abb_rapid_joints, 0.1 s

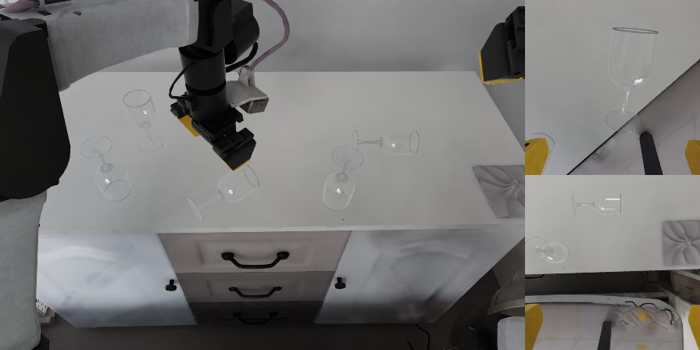R joints -14 77 97 -84 -6 -10, 272 -330 348, 45 0 -89, -3 -100 -2, 94. L joints -32 120 106 -74 -1 17, 352 63 150, 4 0 -100, -75 -66 -3, 90. Camera -80 -5 602, 63 -2 -78, -2 -100 1
T_ROB_R: MoveAbsJ [-13.8,76.8,97.0,-84.1,-6.0,-10.4], vmax, fine, tool0;
T_ROB_R: g_MoveTo 94.0;
T_ROB_L: MoveAbsJ [-32.2,120.3,106.0,-73.9,-0.8,16.9], vmax, fine, tool0;
T_ROB_L: g_MoveTo 89.7;

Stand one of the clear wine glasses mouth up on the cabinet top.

T_ROB_L: MoveAbsJ [-33.6,125.6,111.8,-75.4,0.4,19.1], vmax, fine, tool0;
T_ROB_L: g_MoveTo 89.6;
